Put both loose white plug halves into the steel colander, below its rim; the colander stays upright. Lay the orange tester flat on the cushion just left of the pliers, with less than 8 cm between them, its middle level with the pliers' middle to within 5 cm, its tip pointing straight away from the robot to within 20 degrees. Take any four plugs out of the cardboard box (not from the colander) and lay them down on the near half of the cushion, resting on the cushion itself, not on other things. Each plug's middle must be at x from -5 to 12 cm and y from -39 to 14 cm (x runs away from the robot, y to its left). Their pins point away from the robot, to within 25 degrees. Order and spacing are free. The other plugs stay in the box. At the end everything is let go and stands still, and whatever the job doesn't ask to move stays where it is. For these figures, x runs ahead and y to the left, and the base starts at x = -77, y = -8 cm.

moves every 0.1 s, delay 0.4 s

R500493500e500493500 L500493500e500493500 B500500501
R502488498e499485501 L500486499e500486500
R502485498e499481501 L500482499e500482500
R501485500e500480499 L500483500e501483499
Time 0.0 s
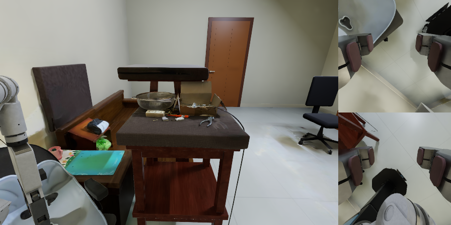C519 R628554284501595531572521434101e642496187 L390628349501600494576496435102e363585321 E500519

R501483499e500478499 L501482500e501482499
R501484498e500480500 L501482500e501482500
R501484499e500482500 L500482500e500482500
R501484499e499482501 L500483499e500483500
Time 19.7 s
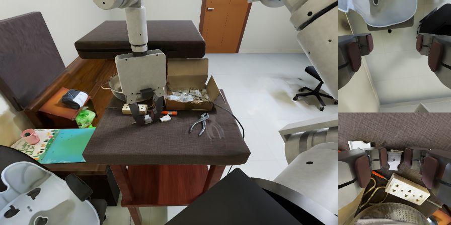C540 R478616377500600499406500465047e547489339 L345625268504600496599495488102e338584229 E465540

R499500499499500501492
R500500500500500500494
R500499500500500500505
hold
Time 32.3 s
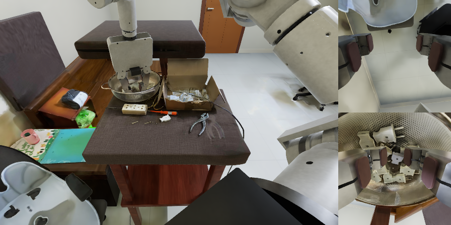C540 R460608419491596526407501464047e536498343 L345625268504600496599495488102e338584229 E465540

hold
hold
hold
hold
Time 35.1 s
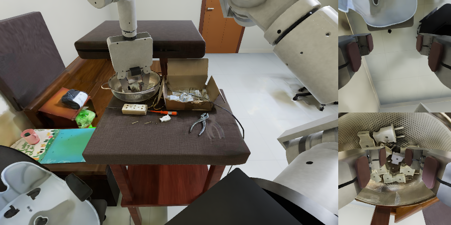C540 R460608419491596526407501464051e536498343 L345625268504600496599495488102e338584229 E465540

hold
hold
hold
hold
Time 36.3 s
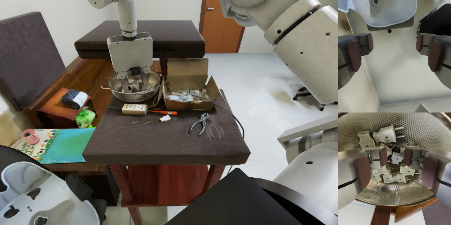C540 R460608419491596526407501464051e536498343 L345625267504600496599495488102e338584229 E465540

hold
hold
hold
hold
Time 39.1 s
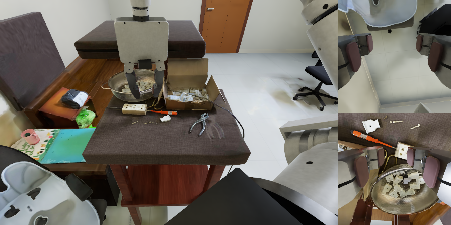C540 R482595388496600508401497490067e553484335 L345625268504600496599495488102e338584229 E465540

R505518497
R502510499
R501502500
hold
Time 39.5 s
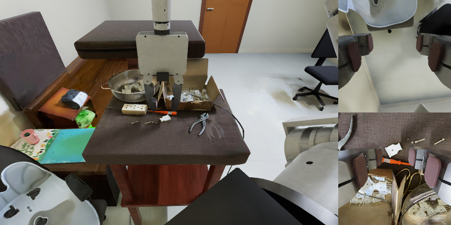C540 R496604381499600500400499504071e562481336 L345625268504600496599495488102e338584229 E465540

hold
hold
hold
hold
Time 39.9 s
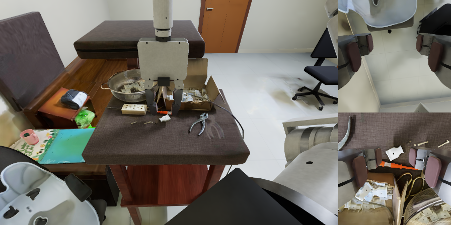C540 R496607380499600499400499504071e563482337 L345625268504600496599495488102e338584229 E465540

hold
hold
hold
hold
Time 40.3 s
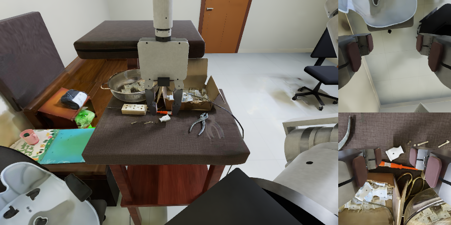C540 R496607380499600499400499504068e563482337 L345625268504600496599495488102e338584229 E465540

hold
hold
hold
hold
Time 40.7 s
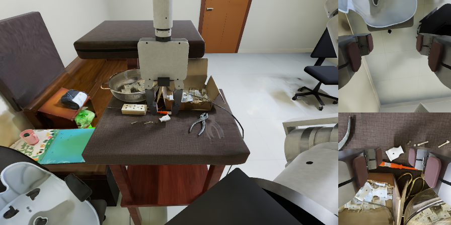C540 R496607380499600499400499504069e563482337 L345625268504600496599495488102e338584229 E465540

hold
hold
hold
hold
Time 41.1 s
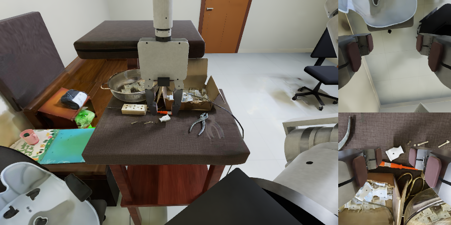C540 R496607380499600499400499504070e563482337 L345625268504600496599495488102e338584229 E465540

hold
hold
hold
R502509501
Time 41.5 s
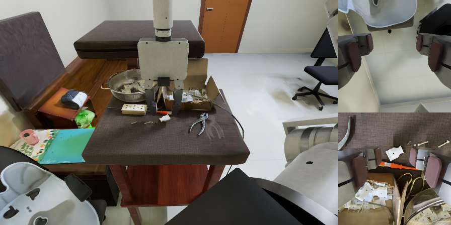C540 R496607380499600499400499504068e563482337 L345625268504600496599495488102e338584229 E465540

R503517503500500499500
R503516501
R501514500
R500510500e503503509
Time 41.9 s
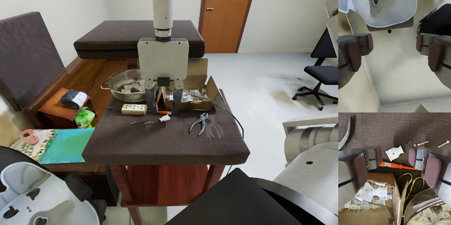C540 R495608380499600500400499504069e563482337 L345625268504600496599495488102e338584229 E465540

R500507500e504503509
R500504499
hold
hold
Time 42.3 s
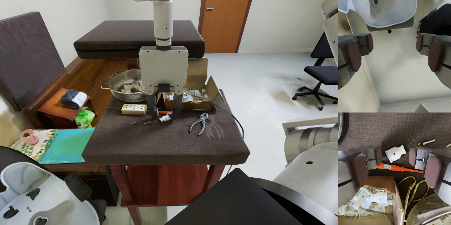C540 R497615382501600500400501505072e562483339 L345625267504600496599495488102e338584229 E465540

hold
hold
hold
hold
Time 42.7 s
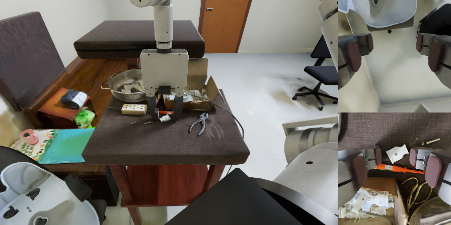C540 R497616381500600500400500504070e563484341 L345625268504600496599495488102e338584229 E465540

hold
hold
hold
hold
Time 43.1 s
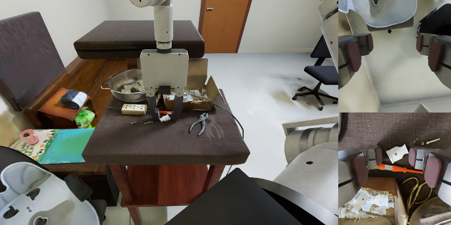C540 R497616381500600500400500504069e563484341 L345625268504600496599495488102e338584229 E465540

hold
hold
hold
hold
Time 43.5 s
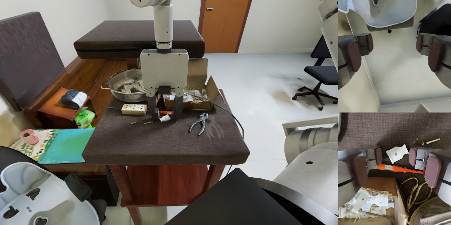C540 R497616381500600500400500504072e563484341 L345625268504600496599495488102e338584229 E465540

hold
hold
hold
hold
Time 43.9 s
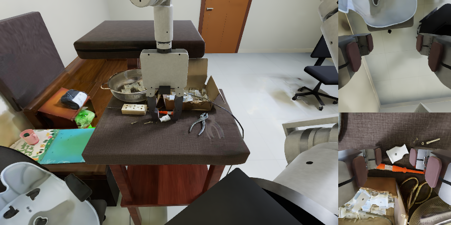C540 R497616381500600500400500504068e563484341 L345625268504600496599495488102e338584229 E465540

hold
hold
hold
hold
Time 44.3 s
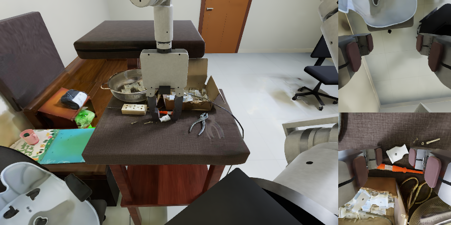C540 R497616381500600500400500504069e563484341 L345625268504600496599495488102e338584229 E465540

hold
hold
hold
hold
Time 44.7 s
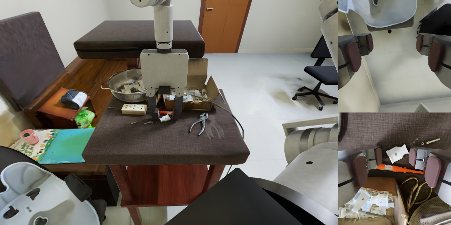C540 R497616381500600500400500504072e563484341 L345625267504600496599495488102e338584229 E465540

hold
hold
hold
hold
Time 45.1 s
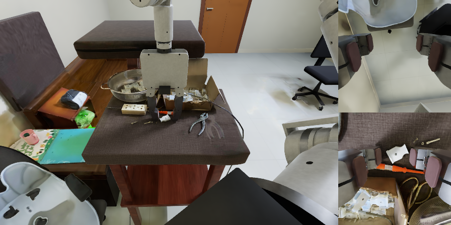C540 R497616381500600500400500504068e563484341 L345625267504600496599495488102e338584229 E465540

hold
hold
hold
hold
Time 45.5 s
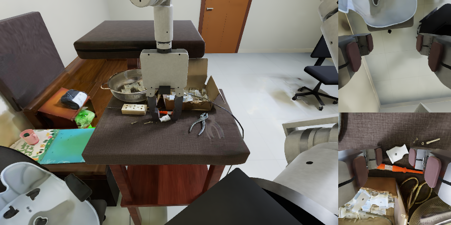C540 R497616381500600500400500504069e563484341 L345625267504600496599495488102e338584229 E465540

hold
hold
hold
hold
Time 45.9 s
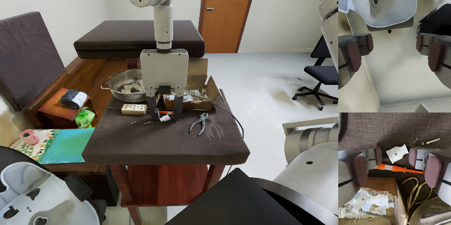C540 R497616381500600500400500504070e563484341 L345625267504600496599495488102e338584229 E465540

hold
hold
hold
hold
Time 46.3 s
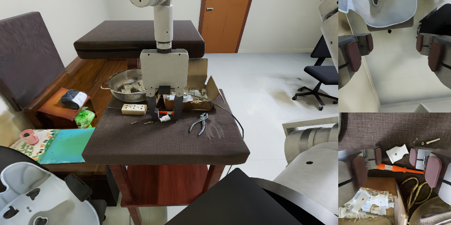C540 R497616381500600500400500504070e563484341 L345625267504600496599495488102e338584229 E465540

hold
hold
hold
hold
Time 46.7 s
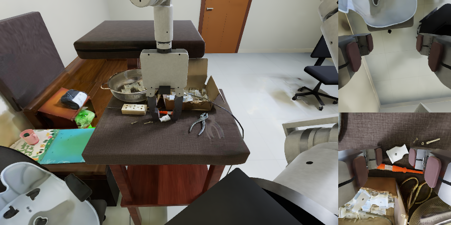C540 R497616381500600500400500504069e563484341 L345625267504600496599495488102e338584229 E465540

hold
hold
hold
hold
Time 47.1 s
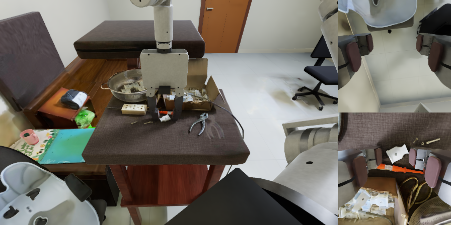C540 R497616381500600500400500504072e563484341 L345625267504600496599495488102e338584229 E465540

hold
hold
hold
hold
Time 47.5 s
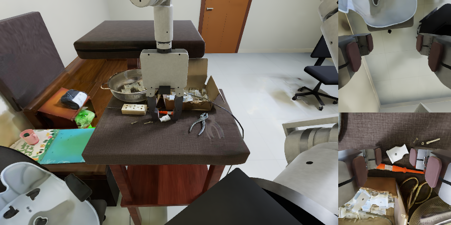C540 R497616381500600500400500504068e563484341 L345625267504600496599495488102e338584229 E465540

hold
hold
R498499499
R497500497
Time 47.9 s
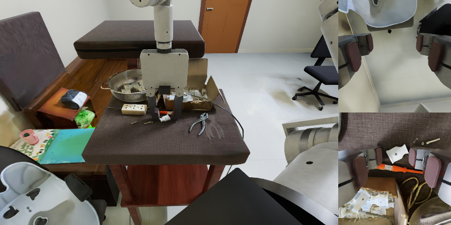C540 R497616381500600500400500504069e563484341 L345625267504600496599495488102e338584229 E465540

R498501498500500500496
R499501499500500500492
R499501500500500500494
hold
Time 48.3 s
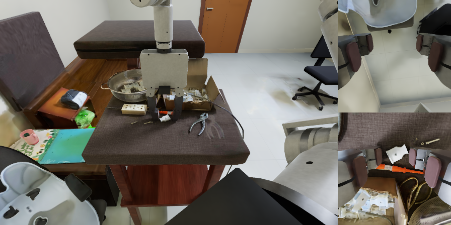C540 R497616381500600500400500505072e563484341 L345625267504600496599495488102e338584229 E465540

R500500500500500500496
hold
Re504501505
R500500500500500500496e504501505
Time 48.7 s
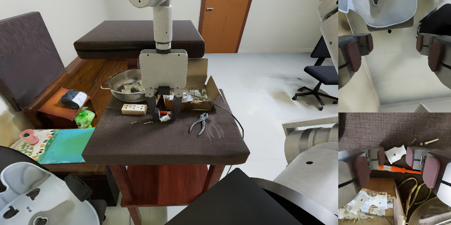C540 R496616381500600500400500505054e562484341 L345625267504600496599495488102e338584229 E465540

hold
R501500500500500500507
R500499500500500500508
hold
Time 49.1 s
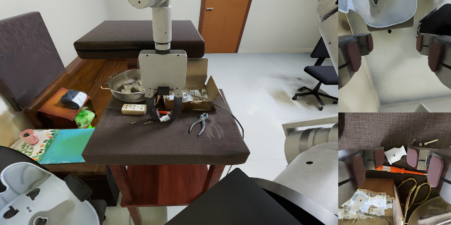C540 R496616381500600500400500504045e563484342 L345625267504600496599495488102e338584229 E465540

R500498501
R500496501500500500506
R500490500500500500505
R500485500
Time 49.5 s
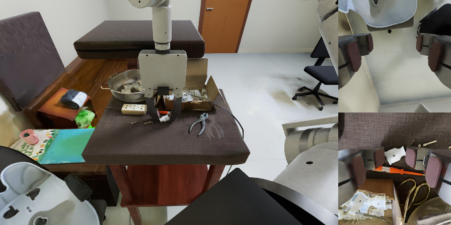C540 R495616380500600499400500504042e563484342 L345625267504600496599495488102e338584229 E465540

R500484500
R500484500
R499490500
R499497500
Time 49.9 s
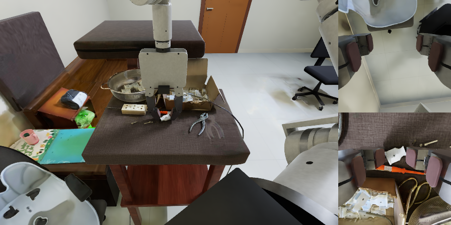C540 R496613381501600499400501505042e563484342 L345625267504600496599495488102e338584229 E465540

hold
hold
R498483502
R495467503
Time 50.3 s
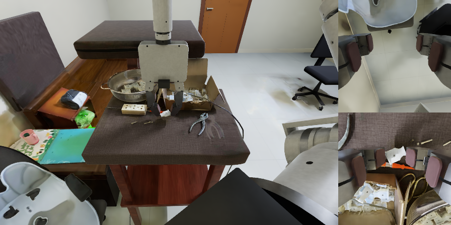C540 R496609381501600499400501505042e564483341 L345625267504600496599495488102e338584229 E465540

R477466514504500502500
R462469524508499503500
R457477533509499503500
R455485540508499504500
R459489545508499504500
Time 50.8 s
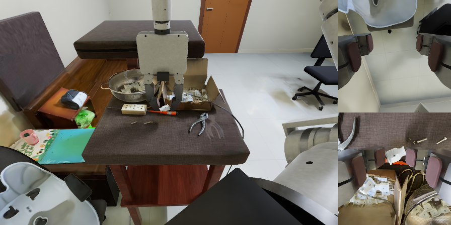C540 R492598384499600502400499506042e560484340 L345625268504600496599495488102e338584229 E465540

R463490548509500503500e465518499
R468502544509500503500e472515499
R473514539508499503500
R484526527504499501500
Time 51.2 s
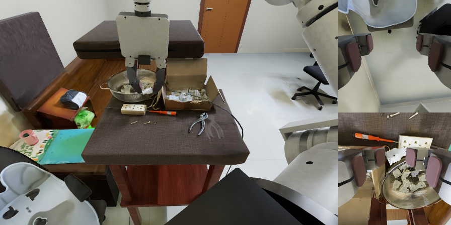C540 R475590401494599515400493503042e548488339 L345625267504600496599495488102e338584229 E465540

R491534517
R496529509
R499522504
R500514502
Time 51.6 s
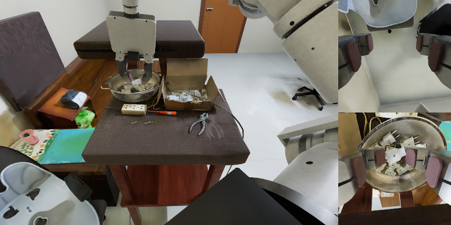C540 R463594418489596526401489501042e538494340 L345625267504600496599495488102e338584229 E465540

R500507501
R500503501
R501502501
R501501501500501500528
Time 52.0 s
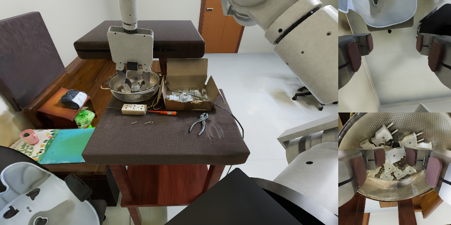C540 R461603420490596526401490500042e536498343 L345625267504600496599495488102e338584229 E465540

R500500500500501500528
R500500500500500500507
hold
hold
